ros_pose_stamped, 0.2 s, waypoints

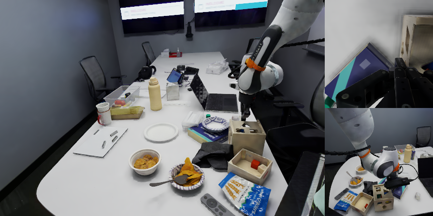R 413 -327 132, 5 -9 -100, -53 84 -10, 0. Camera 86 544 626, 67 -62 -42, -71 -70 -8
pose: {position: {x: 0.4128, y: -0.3270, z: 0.1315}, orientation: {x: -0.278, y: 0.959, z: -0.048, w: 0.012}}
gripper: {position: 0.0000}

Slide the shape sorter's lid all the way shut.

pose: {position: {x: 0.4200, y: -0.3385, z: 0.1502}, orientation: {x: -0.277, y: 0.960, z: -0.046, w: 0.012}}
gripper: {position: 0.0001}
